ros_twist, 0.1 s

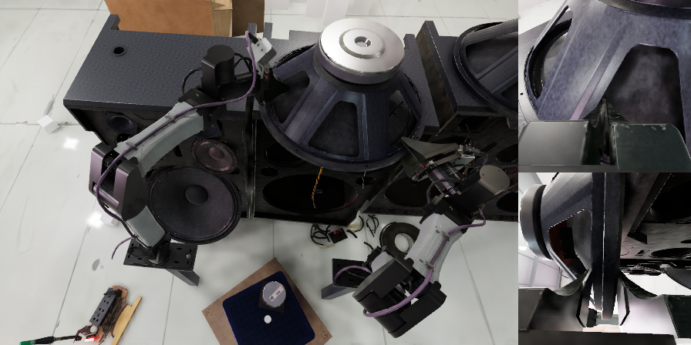R 269 -325 869, 89 46 0, -1 1 -100, 31. L 394 -12 911, 46 -88 -7, -88 -47 7, 0. Camera -168 14 1451, 48 3 -88, 9 -100 2

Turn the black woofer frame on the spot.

right_twist: {linear: {x: -0.026, y: 0.029, z: 0.004}, angular: {x: -0.03, y: 0.02, z: -0.04}}
right_gripper: {position: 0.000}
left_twist: {linear: {x: 0.039, y: -0.008, z: 0.000}, angular: {x: -0.01, y: 0.01, z: -0.21}}
left_gripper: {position: 0.000}
